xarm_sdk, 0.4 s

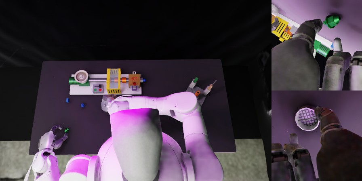R 385 138 49, 36 -24 -90, -53 -85 2, 53, tips -55 -62 202, -52 -126 202, -28 -77 98, -6 -78 91, 12 -85 82. L 236 423 38, 46 -43 -78, 70 71 2, 34, tips -48 75 197, -48 120 197, -26 79 99, -6 81 93, 13 87 83. Camera 22 17 1262, 35 -1 -94, -3 -100 0
right.set_servo_cartesian([384.7, 137.8, 48.8, 178.7, -25.7, -31.3])
right.set_gripper_position(481)
right.move_thumb(-55.1, -62.1, 202.4)
right.move_index(-52.2, -125.9, 201.6)
right.move_middle(-28.0, -77.2, 97.9)
right.move_ring(-6.4, -77.6, 91.5)
right.move_little(12.4, -84.6, 81.8)
left.set_servo_cartesian([236.4, 423.2, 37.8, 178.9, 38.7, 134.9])
left.set_gripper_position(304)
left.move_thumb(-48.1, 75.4, 196.6)
left.move_index(-48.0, 119.6, 197.0)
left.move_middle(-26.3, 79.1, 98.9)
left.move_ring(-6.1, 81.4, 93.3)
left.move_little(12.8, 86.5, 83.0)

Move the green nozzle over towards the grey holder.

right.set_servo_cartesian([384.8, 137.8, 49.0, 178.7, -25.6, -31.3])
right.set_gripper_position(506)
right.move_thumb(-54.8, -62.8, 202.3)
right.move_index(-51.8, -125.1, 201.5)
left.set_servo_cartesian([237.8, 421.8, 31.3, 178.7, 38.7, 134.8])
left.set_gripper_position(319)
left.move_middle(-26.2, 79.1, 99.0)
left.move_ring(-6.0, 81.4, 93.3)
